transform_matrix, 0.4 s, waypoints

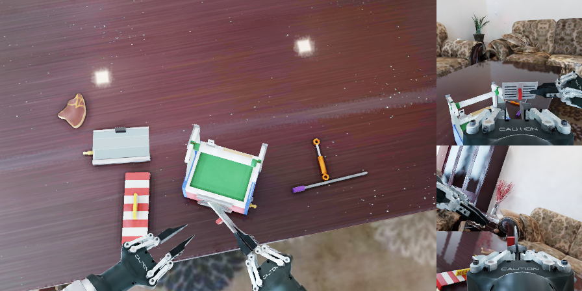R 358 -28 227, 87 49 0, 46 -82 34, 4. L 367 64 243, 44 -86 -25, -89 -45 -2, 24. Camera 183 38 1148, 35 -7 -93, -19 -98 0
right matrix: -0.168 0.461 0.872 0.358 0.297 -0.819 0.490 -0.028 0.940 0.342 0.001 0.227; gripper: 0.004
left matrix: 0.096 -0.892 0.442 0.367 -0.231 -0.452 -0.861 0.064 0.968 -0.019 -0.250 0.243; gripper: 0.024

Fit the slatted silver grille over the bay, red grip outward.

right matrix: -0.168 0.460 0.872 0.358 0.298 -0.819 0.490 -0.028 0.940 0.342 0.000 0.227; gripper: 0.000
left matrix: 0.088 -0.877 0.473 0.354 -0.161 -0.481 -0.862 0.042 0.983 0.000 -0.183 0.236
